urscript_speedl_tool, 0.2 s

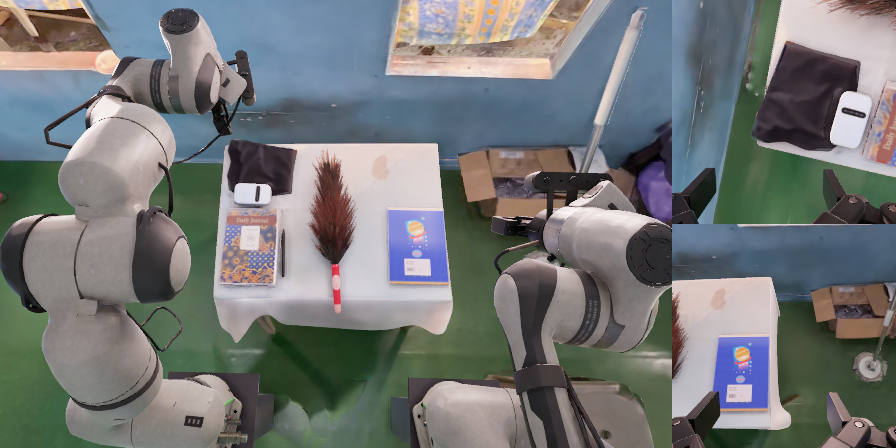R 360 757 298, 2 88 47, 100 0 -4, 88. L -272 917 645, 1 99 11, 20 10 -97, 88. Camera 1151, 1 93 36, 100 -1 0

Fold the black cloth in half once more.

speedl(in_tool([0.000, 0.000, 0.000, 0.00, 0.00, 0.00]), a=5) # right
rq_move(0) # right
speedl(in_tool([0.104, -0.050, 0.272, -0.21, -0.05, 0.70]), a=5) # left
rq_move(0) # left
